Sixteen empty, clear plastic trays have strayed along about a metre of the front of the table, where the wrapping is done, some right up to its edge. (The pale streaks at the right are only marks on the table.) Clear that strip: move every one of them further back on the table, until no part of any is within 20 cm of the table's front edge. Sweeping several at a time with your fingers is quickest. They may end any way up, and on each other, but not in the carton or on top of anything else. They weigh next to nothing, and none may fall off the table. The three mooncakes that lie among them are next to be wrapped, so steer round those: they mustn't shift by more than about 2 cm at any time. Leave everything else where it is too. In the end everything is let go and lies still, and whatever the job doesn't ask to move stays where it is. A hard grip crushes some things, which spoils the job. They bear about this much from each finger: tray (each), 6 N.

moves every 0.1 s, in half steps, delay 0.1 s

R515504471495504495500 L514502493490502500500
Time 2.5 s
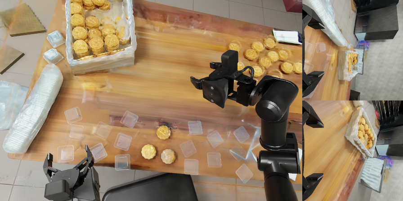C570 R570671340450560563579501561104e636668249 L454671264478527594597499523105e486700155

R531508440490508491500 L528504484482506498500
R542506409486512490489 L542492479486510499489
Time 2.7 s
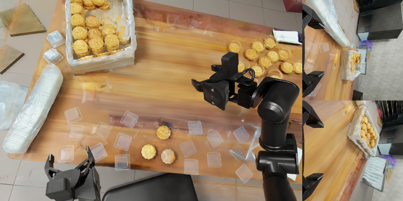C570 R572673336454563562580500560104e636669249 L456673262480533592598499522105e485700156

R536506443490508491489 L524492485482504498488e380464512
R549514423484512488491e573466468 L524498479468504496491e340438523
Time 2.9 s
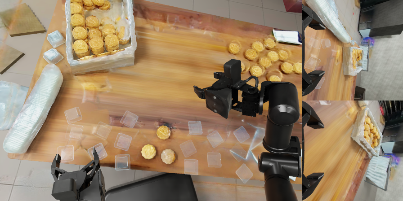C570 R574673328457566561582500557099e639668247 L461672261483536592598500518100e481699158

R560518397479516487489e610442446 L537498468457506492490e297404515
R567528376473518483492e622426429 L549494450447510489493e272368507
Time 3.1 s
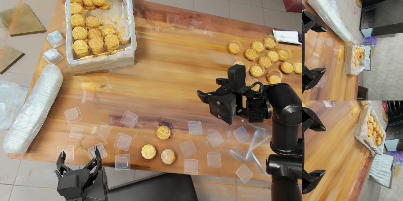C570 R579672321461570560584501554092e647664244 L464673262484539591599501517093e473697159

R568536372472516481487 L555500435433510488487e267336510
R563532375474514481491 L554514422421508487491e276308518
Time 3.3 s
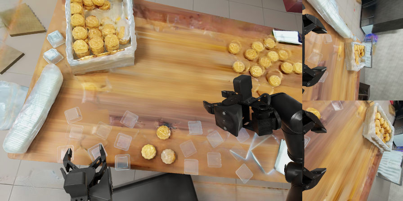C570 R585674308469578555588502548086e658658237 L470670263489541590599502511086e462691159

R560528381475514484487e560460424 L547528417410506489487e295282524
R557526382475514486491e548474421 L537538416407502494491e331274535
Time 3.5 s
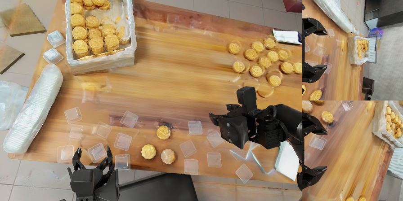C570 R593677293477585547591501542077e666653228 L480668259499556583600498503077e444676162

R560526381474516488487 L526538426413500502487e378286545
R555524382474516490491 L525528446431500506491e432326553
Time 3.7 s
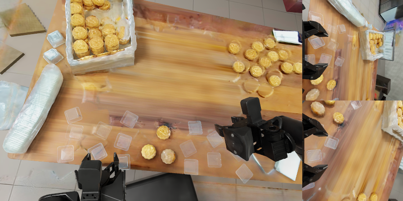C570 R597679283483589542593500538071e669651222 L483670253501572569600497501072e434663166

R555522382473516491487e542444401 L535514465447504506487e470364563
R560522381474516490491 L543506477458510504491
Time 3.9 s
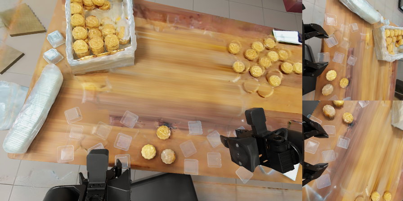C570 R602681272487593535595501532064e673649212 L487672248501586551600498501064e428647171

R560524381472516489487 L543502484464510506487
R557522382472516489491e515442388 L545502486464510504491e517414568
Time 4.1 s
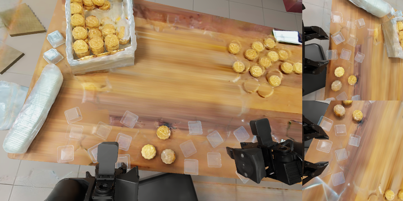C570 R608683260491596527596501527056e676644202 L492673246502593537600499497057e428637178

R548518403478514490490 L533500490470508503490
R540514421481512493494 L524502493476504505494
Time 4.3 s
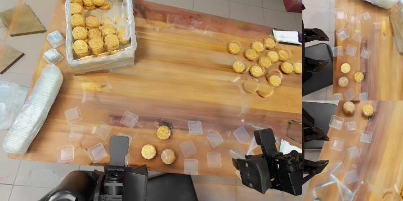C570 R613685249496598518598501522049e677639192 L497673244503597525600499493050e430629185

R521508458490506498500 L513502497487502503500e513470524
R508502485
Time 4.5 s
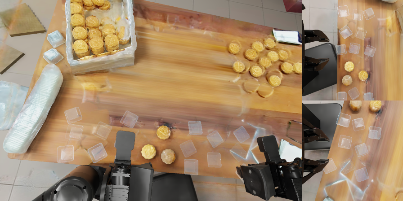C570 R616686242498599513598500518046e677637185 L499673243502598518600499491046e431626189

Re500490498
Re502490500
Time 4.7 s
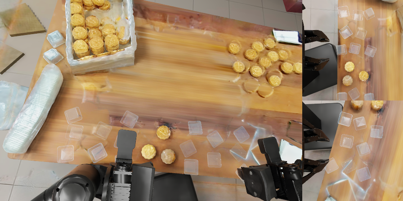C570 R617686241498599512598500518045e677636183 L499673243501598518600500491046e432624190

hold
hold
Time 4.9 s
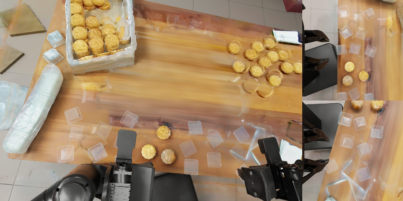C570 R617686241498599512598500518045e677635183 L499673243501598517600500491046e432624190

hold
R526516488494496499500 L504524493496496499500
R550530473488494497500 L508548485494490501500
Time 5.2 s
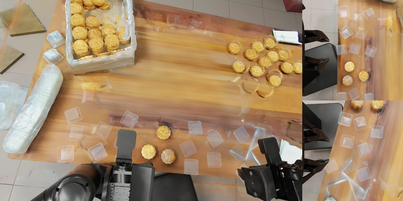C570 R618686240498599512598500519045e677635183 L499674243502598517600500492046e432625190

R578548457483492496500 L513576472489486502500
R593558446480488497500e490474454 L517592465486484499500e500510500
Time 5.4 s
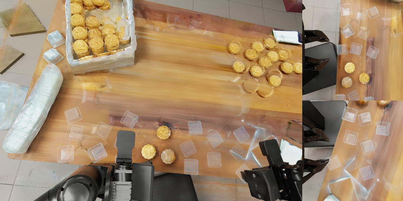C570 R624690237499600507597499523045e676634179 L500679242500599515600500497046e432627190

R600560442480490497505e488482454 L518600461484484498500e501508502
R609556440483490492505 L509596463485484503500
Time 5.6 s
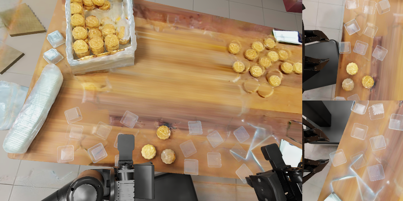C570 R636698230501600499596500529046e675633174 L502692238500600509600499505046e432629190

R586548451488492497505 L512582468485486501495
R573532462493494496500 L513566472488490499495
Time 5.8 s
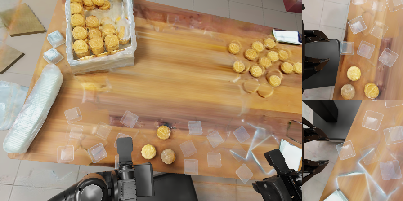C570 R643702226501600496595501532049e674631171 L503698236500600505600500510045e432631190

R546514478497494495500e492458473 L508536485494496499500e502498507
R526504486e494476484 L504512493e501486504
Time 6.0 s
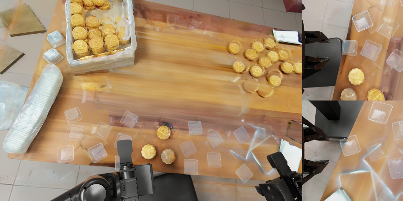C570 R648705224501600494594501533051e673627168 L504704233500600502599499513041e433633190

R508498494
hold
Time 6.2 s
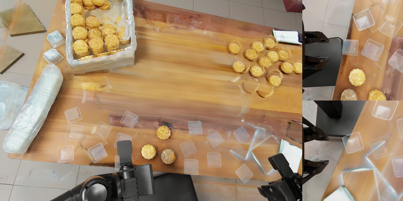C570 R650706222503600494594500534051e672625167 L504705233501600501599499513041e433632191

hold
hold
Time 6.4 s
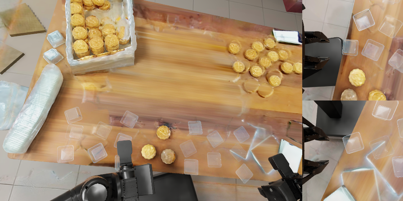C570 R650705222503600494594500534051e672625167 L504705233501600501599499513041e433632191

R508530510501490502500 L502530499500496500500
R513562522503480503500 L503562497501490502500
R501572513503486503500 L502578492498494501500
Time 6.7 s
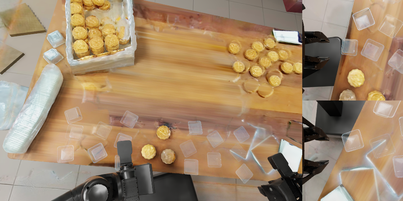C570 R652710224503600495592499538051e672627167 L504709233500600502599500515041e433634191

R489574502e507500514 L501576494
R478550513e517490541 L493550521500504500500e513500522
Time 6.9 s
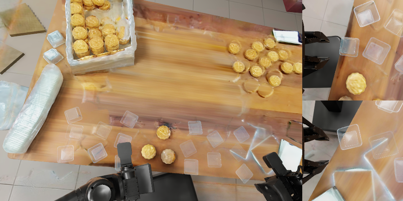C570 R652717226503600497591499542051e673630168 L505716233500600502599500517041e434637192

R482526524 L488524540500510500500e517484533
R470510563501500502500 L481506578501518502500
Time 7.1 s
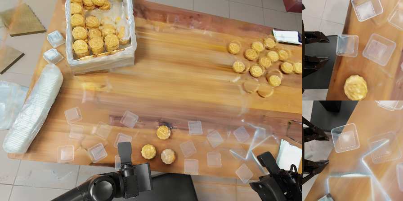C570 R650721228502600496591500542051e674629172 L505721235501600501599499514041e436637194

R459506585503504503500 L481502596501522502500
R456502598505514503500e520484612 L483498611503518503500
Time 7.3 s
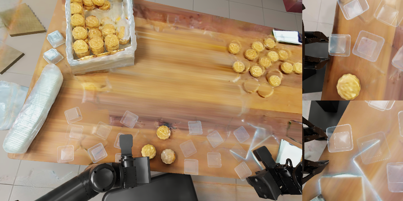C570 R647722234501600497591500541051e676631180 L504722243501600501600499505041e439635200

R456502598505522503500e512476606 L488498618504514501500
R467504595502538499500 L492498619
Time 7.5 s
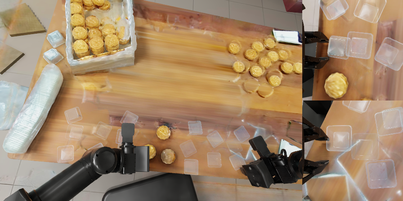C570 R641721245499600500594501535051e678630191 L503722254501600502600499498041e445634206

R468504597500550500500 L492498619503496503500e569512556
R480506600498524500500 L494496618508494502500e571516548
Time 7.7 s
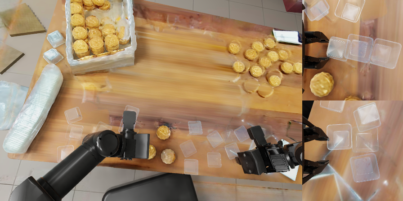C570 R637721256499600501598501520051e678628201 L503721266500600503600500496041e452634213

R489506604499496498500 L497500615511496498500
R486502610500502498500 L495498614518492500500
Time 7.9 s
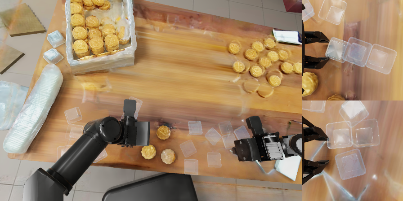C570 R635722266500600500599500514051e677628211 L503721277500600506600500496041e459635218

R483498613502516500500 L495496614524486502500
R488498600502518500500 L496498600525490500500
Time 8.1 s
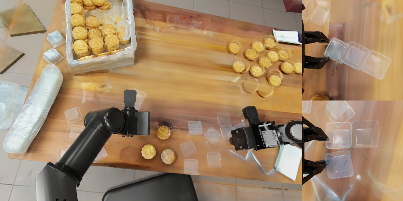C570 R633722277499600500599501512051e674628221 L503721289500599514600500499041e466635221

R493500587502514499500 L496498585521494499500e540516514
R500464543502508499500 L495464540510496500500e504504501
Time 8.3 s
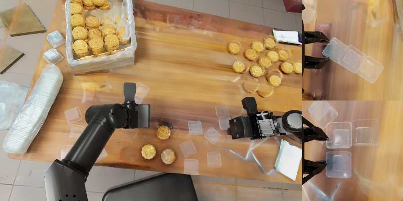C570 R632722286499600501600501506051e672627228 L503720300499597523600501502041e470635223

R501428504 L500428498
R488440472 L487440468494502499500
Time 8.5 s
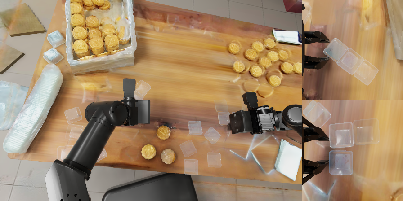C570 R633715288501600501600499503051e672627229 L502714302499597524600501504041e469635223

R472468454 L474470446488506499500
R459480422498502501500 L454486417480508499500
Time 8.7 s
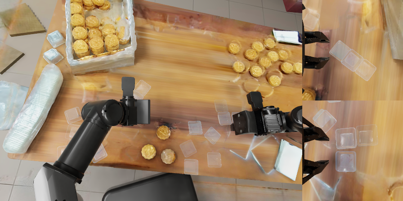C570 R631712286500600502600500503051e673627225 L501711298499598522600500502041e465633222

R453476406 L444482400475510500500
R449478397498502501495e518526426 L439484397479510501505
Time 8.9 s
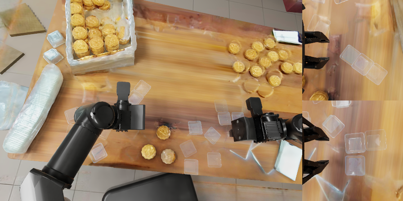C570 R627710277500600501600500502051e675628220 L496709288500599513600500499041e459632218

R449480397498504501495e515526428 L441486395485512501505e423502442
R442482400493504504494 L442488391491512502506e417508426
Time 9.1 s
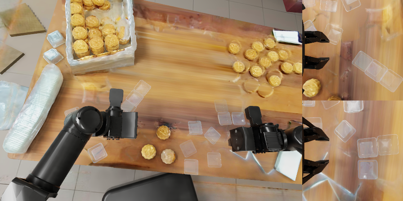C570 R623708267501600500600499500049e677629212 L489707278500600506600500496043e452631213

R447484397487502501500 L448490393496512499500
R449490395481502502495 L450492391499512498505
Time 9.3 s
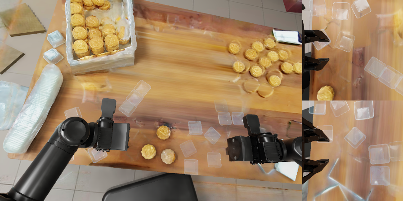C570 R617706257500600497600500498045e678631207 L482706267500600504600501493047e443632205

R450492393477502503500 L446494390498512500500
R460496412481502502500 L456498409498512501500
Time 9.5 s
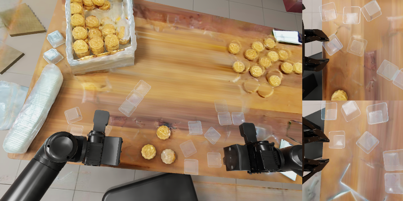C570 R612705247500600490600500497043e678631205 L476705255500600503599500489049e436632196

R466498428485500501500e501478504 L466498428500510500500
R483498459492500500500e500478508 L482498463
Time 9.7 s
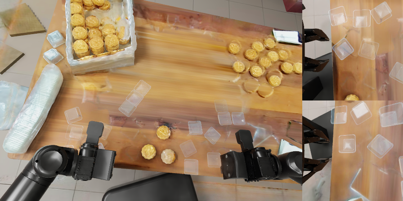C570 R608704239499599485600501496042e678630204 L472705247500600502599500485050e431631188

R497500485 L495500488
hold
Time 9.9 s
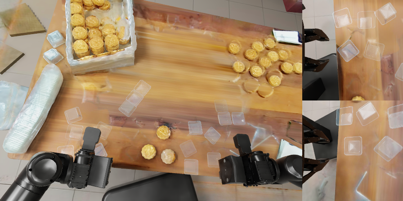C570 R607704235499598482600500497041e678628205 L470705243500600503599500484051e430631185

hold
hold
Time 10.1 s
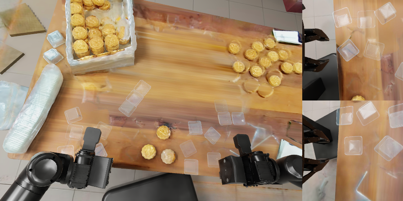C570 R607704235499598482600500496041e678628205 L470705243500600503599500484051e430632185

hold
R498532500 L500534500498492500500
R498566501 L500566500498484500500
R502578492 L499580498498488501500
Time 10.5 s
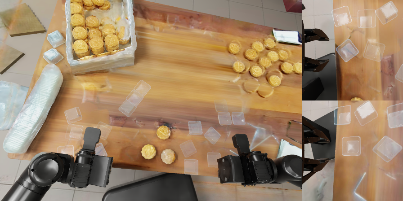C570 R606708236498599484600501496041e678628207 L470709244500600503599500487051e430634185

R502576490 L499576498
R503550513500500498500 L504548519
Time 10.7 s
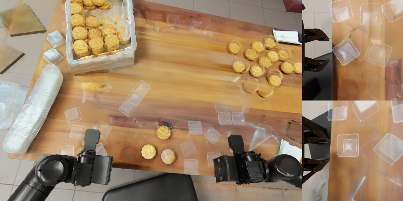C570 R606716236498599484600501496041e677628211 L470717244500600502600501490051e430638185

R506524534505500497500 L503522540500500498500
R503510571513500497500 L503506573502502499500
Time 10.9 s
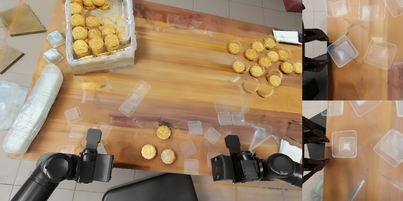C570 R606720238499599484600500496041e677629214 L471722246500600502600500490051e432640188

R502504593519500498500 L503502591500502500500
R502502610521500499500 L506496604
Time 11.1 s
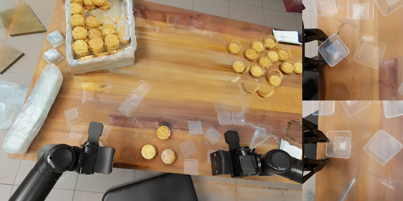C570 R607721245500599489600500496041e676629218 L472723254501600502599499488051e436640194

R506502612521500499500 L503496608501500502500
R505500614513500499500 L502496610508500502500
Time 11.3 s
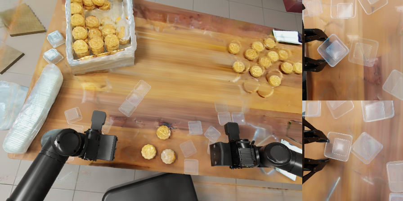C570 R607722256500600496600500496041e674629222 L473723264501600502599499487051e443640203

R504498612 L505496608510498500500
R504496618504500499500 L505496608517498498500
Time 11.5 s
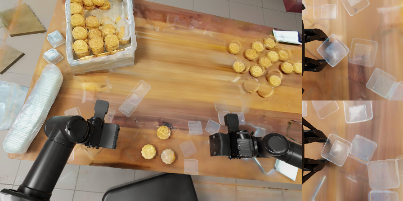C570 R607722267500600499600500496041e672629228 L475723276501600505599500486051e451639211

R505498616 L507494609523500497500
R504498602 L505494608525494498500
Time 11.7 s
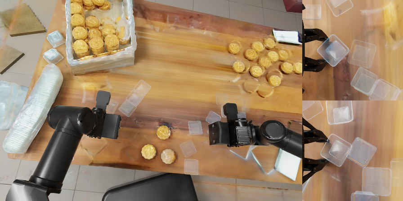C570 R608722279500600500600500497041e668628235 L476723287502599512599499486051e458638216

R505498590 L509494607525490498500
R504462544 L505498592523492499500
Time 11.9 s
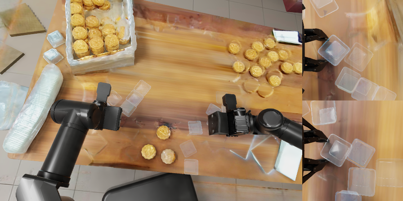C570 R608722288500600500600500497041e665627240 L478722299504598522599499488051e463637220

R502426507 L499500580520494501500
R487440476 L495464538510496500500
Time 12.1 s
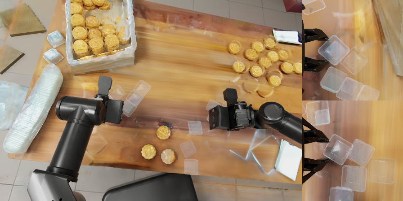C570 R609715291501600499600498496041e665626241 L479722310504595532599499490051e468637222

R474470461 L492428498
R465484432500496502500 L477438468496502501500
